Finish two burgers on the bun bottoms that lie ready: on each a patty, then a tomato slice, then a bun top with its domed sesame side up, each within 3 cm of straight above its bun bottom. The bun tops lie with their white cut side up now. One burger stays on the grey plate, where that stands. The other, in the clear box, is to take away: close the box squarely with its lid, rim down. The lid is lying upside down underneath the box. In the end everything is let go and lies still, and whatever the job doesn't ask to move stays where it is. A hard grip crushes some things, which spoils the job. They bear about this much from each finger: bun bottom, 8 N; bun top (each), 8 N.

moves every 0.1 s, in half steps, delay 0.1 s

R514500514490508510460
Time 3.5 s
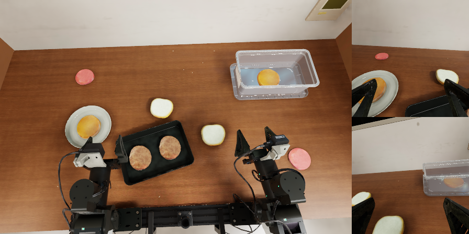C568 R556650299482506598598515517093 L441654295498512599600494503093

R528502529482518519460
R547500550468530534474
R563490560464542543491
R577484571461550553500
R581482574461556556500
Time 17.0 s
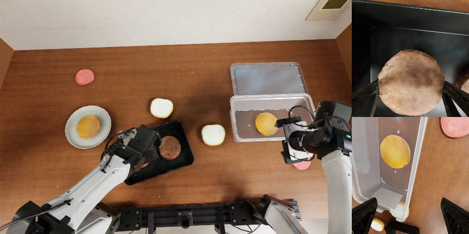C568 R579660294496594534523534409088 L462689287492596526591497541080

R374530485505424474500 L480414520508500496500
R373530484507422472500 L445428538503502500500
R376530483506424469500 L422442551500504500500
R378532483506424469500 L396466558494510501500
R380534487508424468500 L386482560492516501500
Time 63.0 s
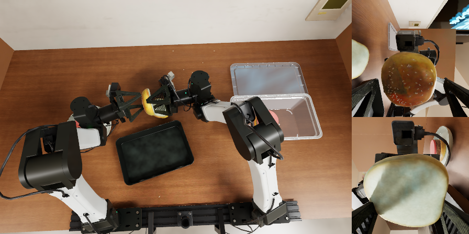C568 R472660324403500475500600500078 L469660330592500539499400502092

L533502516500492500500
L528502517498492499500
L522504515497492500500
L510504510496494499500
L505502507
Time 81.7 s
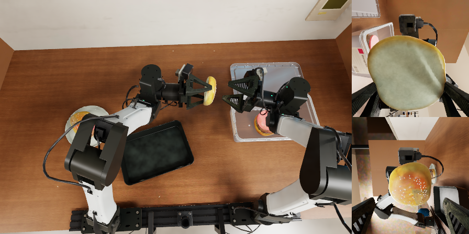C568 R537643330403499525499600500091 L525645327600500493500400501080

hold
R490500503500502500500
R479500507
R467500512500504500500
R461498517497508500500
R468498521497510500500
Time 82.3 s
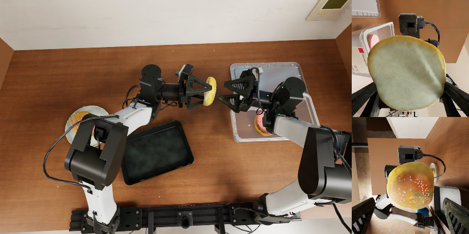C568 R532644330403500524500600500091 L525645327600500493500400502080

R477498520497510500500
R492496517499510502500
R497496513499508502500
R501498511497506500500
R501502508
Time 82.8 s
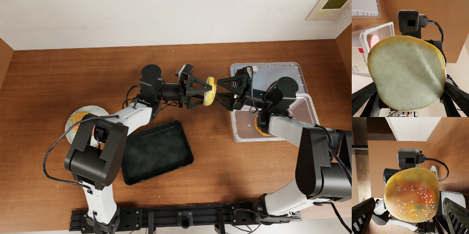C568 R529643331404499527499600501091 L525645327600500493500400502080

R501500506
R501498506
R499498504
hold
hold
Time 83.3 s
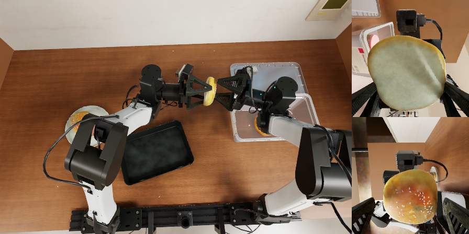C568 R529644332404500528499600499091 L525645327600500493500400501080

R502496501
R500496500
R500496500
R500496500
R500496500
R492496504
R484496508502504501500
R474496510502506501500
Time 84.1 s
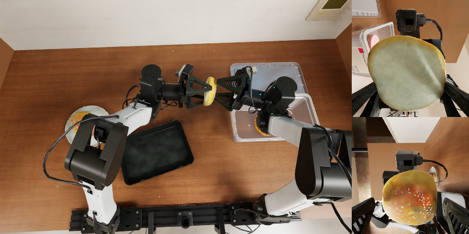C568 R528644332404500528500600499091 L525645327600500493500400501080

R470498515499508502500
R475502516497510500500
R480502515497510500500
R489502511499508502500
R497500508
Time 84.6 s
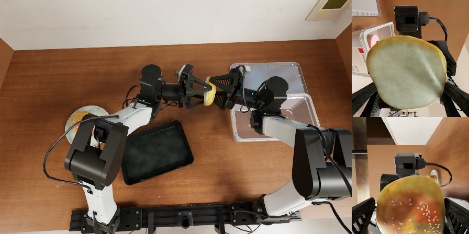C568 R523644334405500531500600500091 L525645327600500493500400501080

R501500506
R502502504
R500502503
hold
R500504503
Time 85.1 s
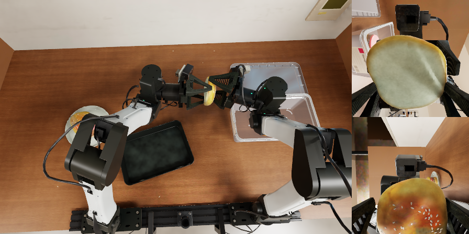C568 R523643334406499533499600501091 L525645327600500493500400501080

R502506501
R500506500
R500504500
R500504500
R501504498
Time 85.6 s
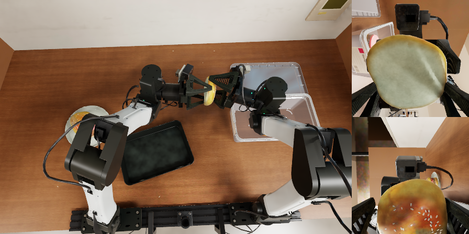C568 R523643335406499534499600500091 L525645327600500493500400501079

hold
hold
R494502501
R489502501
R490500503
R496498502
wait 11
R499498502500500500495
R499498502500500500495
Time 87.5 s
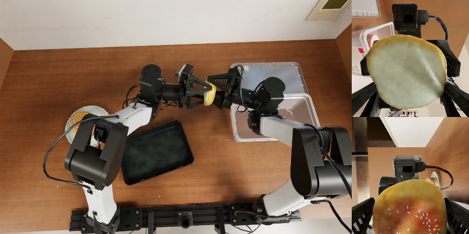C568 R521644335406499533499600499090 L525645327600500493500400501079

R499496502501500498495
R499496502503500500495
R500494500503500500495
R500494500503498500495
R500496500503498500495
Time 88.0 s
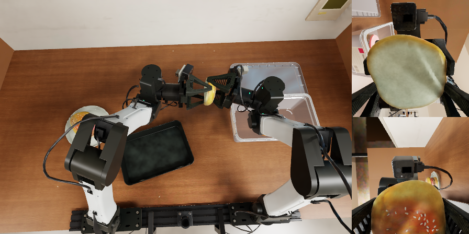C568 R521644335406500534499600498081 L525645327600500493500400501079

R500496500
hold
hold
hold
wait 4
L498498499500500500514
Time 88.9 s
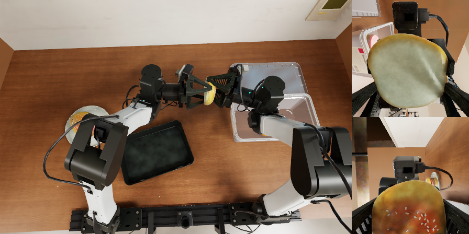C568 R521644335406500533499600499078 L525645327600500493500400501079

L498498499500500500514
L498498499500500500507
R500506497
R500504497 L476500501
R500506497 L455500502
R500504497 L425500502
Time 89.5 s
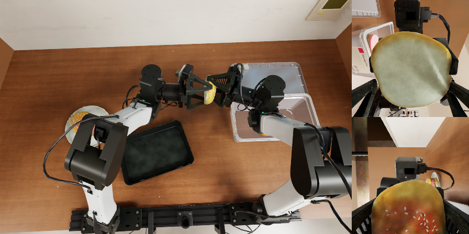C568 R521643336406499533499600500078 L525645327600500492500400501092

R500504497 L398502504
R517506491 L410504501
R534506486498502499500 L434504494
R570512479492502471500 L467506487503506500500
R604512478489506446500 L481506485
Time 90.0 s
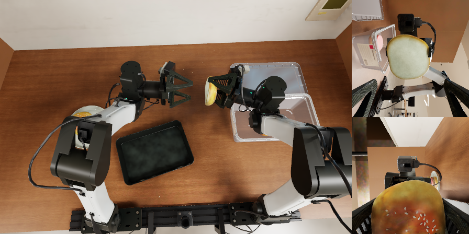C568 R524647334406505533501599488078 L510644330600500494500400503092

R620466480535496423500 L487506490
R625446497562484406500 L488506493
R640474493550482392500 L489506494
R652496495543480381500 L488504496
R654516505535478378500 L490504497
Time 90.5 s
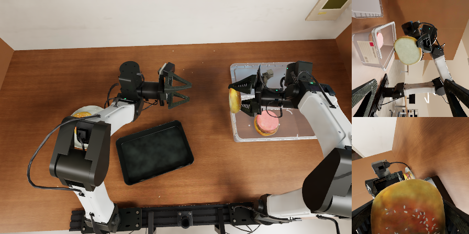C568 R548646328420553530545584471078 L509644328600500492500400502092

R650536501515484384500 L494502498
R653542491495492389500
R658538487487498393500
R655538485485502399500
R650540481483504402500
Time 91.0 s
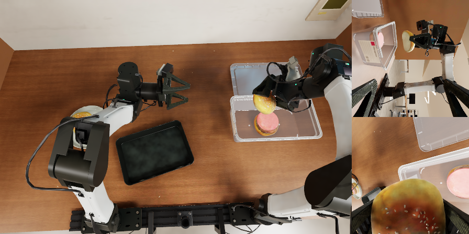C568 R573651327468591527590539478078 L508645328600500492500400502092

R619550482484506424500
R590556487488506444500
R553558481488504467500
R530548481488502483500
R518530486492502491500
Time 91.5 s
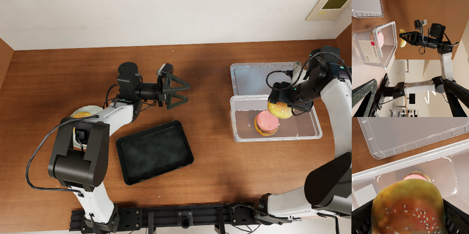C568 R587659326498597524596508474078 L508645328600500492500400502092

R513520490495500493500
R510514490495500496500
R507512491495502496500
R507510491495502496500
R507510491495502496500
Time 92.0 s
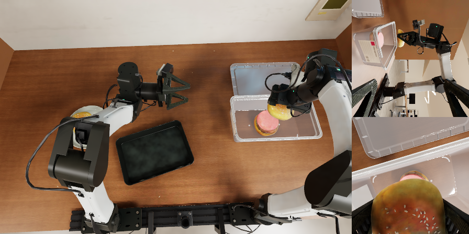C568 R588661325501597523597505475078 L508645328600500492500400502092

R508508493
R505504497
R504504498
R502502497
R501502498
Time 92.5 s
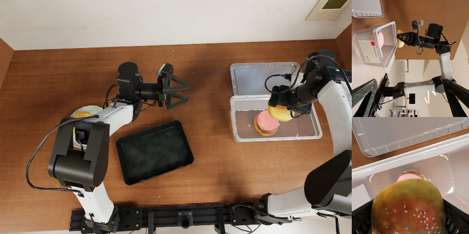C568 R589662325502598521597504474078 L508645328600500492500400502092

hold
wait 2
R500518500
R501536498
R499570494
R499592494
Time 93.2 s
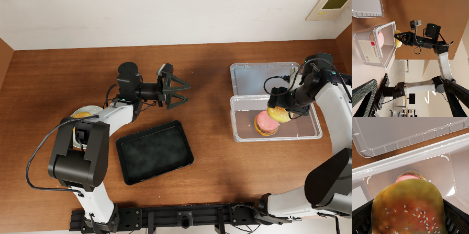C568 R590666325502597522596504474078 L508645328600500492500400502092

R496590492
R497576490
R498548496
R498530499
R498516499
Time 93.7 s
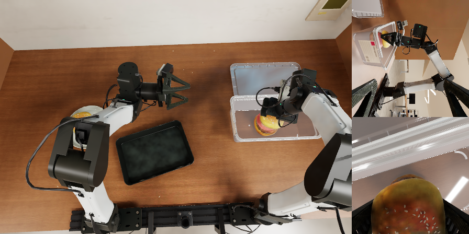C568 R590682324502598521596504474078 L508645328600500492500400502092

R498506499
hold
hold
R499500502500498500515
R499500502500498500515
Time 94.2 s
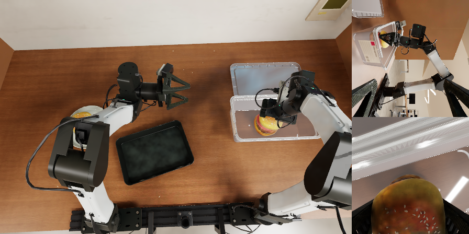C568 R589683324502598521596504474085 L508645328600500492500400502092

R499500502500500500507
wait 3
R499480504506500499500
R501460508512500497500
R504412511517500495500
R507366513521500496500
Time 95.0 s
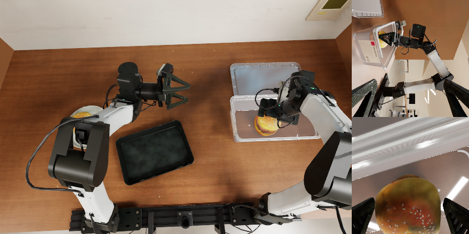C568 R589683324502598521596503474092 L508645328600500492500400502092

R529348531525496497500
R552356546528492497500
R583402556528486499495
R600440564529478502495
R617478572526472505495
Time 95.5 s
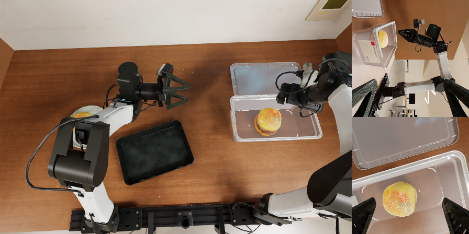C568 R601660330504594533597504475089 L508645328600500492500400502092

R623494579528466507495
R624492585533464506495
R624486588538462504495
R608498583535464507495
R594512574528466509495
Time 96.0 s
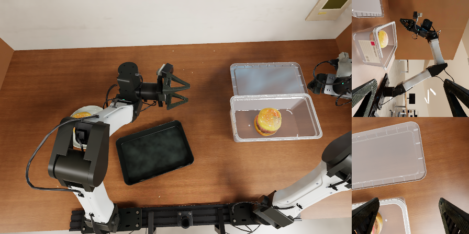C568 R632662344497588547599510488079 L508645328600500492500400502092

R561548555514472514495
R537572544509476515495
R508578532502484514495
R495574529500488513495
R489544524501492508495
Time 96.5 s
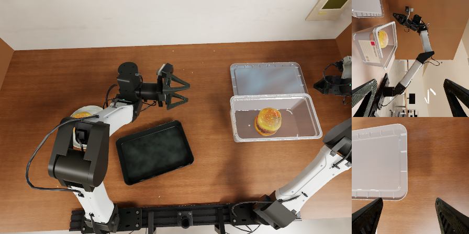C568 R644679353483586548598519500070 L508645328600500492500400502092

R486522527505494504495
R487498523506496502495
R490488520507496501495
R489488517506496502495
R488488516506498502495
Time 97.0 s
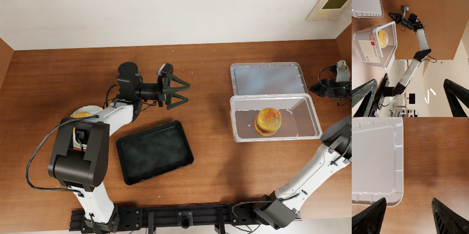C568 R645685354481586547598521501061 L508645328600500492500400502092

R488488516506498502495
R486490514506496502495
R486490512505496504495
R490492510503498502495
R495492506503500502495
